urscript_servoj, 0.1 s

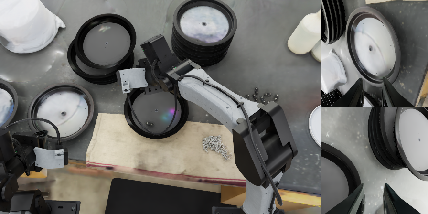R joints 38 113 88 -25 -7 -72, 404 36 128, 43 48 -76, 79 22 58, 25. L joints 7 23 22 -44 11 98, 196 294 115, 72 -10 -69, -68 4 -73, 25. Camera -33 -28 840, 42 0 -91, 4 -100 2
servoj([0.6588, 1.9743, 1.5309, -0.4323, -0.1177, -1.2536]) # right
rq_move(190) # right
servoj([0.1279, 0.4020, 0.3901, -0.7619, 0.1911, 1.7082]) # left
rq_move(189) # left

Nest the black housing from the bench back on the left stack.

servoj([0.6786, 2.0207, 1.6095, -0.4516, -0.0629, -1.3954]) # right
rq_move(189) # right
servoj([0.0078, 0.2799, 0.2746, -0.8315, 0.0392, 1.5815]) # left
rq_move(187) # left
